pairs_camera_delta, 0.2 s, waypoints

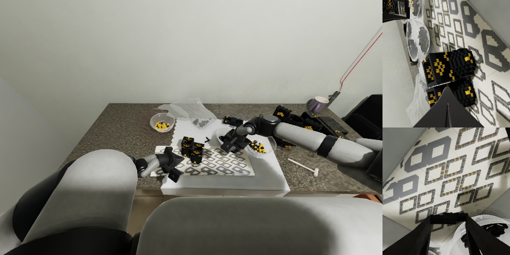R 208 109 682, -11 70 71, -67 -57 47, 38. L -44 147 635, 75 8 66, -38 86 33, 0. Base. Camera 671, -1 -70 -71

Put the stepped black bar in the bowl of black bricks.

R: position x=+11 y=-17 z=+17 rotation rx=+2.4 ry=+8.9 rz=+9.3 grip=-38 | L: position x=+1 y=+0 z=+0 rotation rx=+0.2 ry=+0.2 rz=+0.0 | base forward=+0 left=+0 turn_left=+0.1
